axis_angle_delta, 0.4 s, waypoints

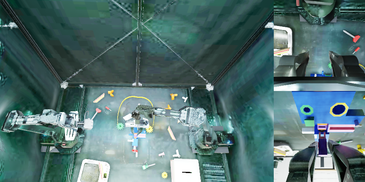R 18 7 104, -49 6 -87, -4 -100 -5, 15. L 1 336 276, 1 -8 -100, 100 2 1, 40. Camera -226 20 1231, 44 -2 -90, 1 -100 2

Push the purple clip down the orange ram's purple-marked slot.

right position: 0.2 0.0 -0.6; rotation: -0.09 0.31 -0.95 0.4; gripper: 0.0
left rotation: -0.65 -0.67 0.36 0.1; gripper: 4.1
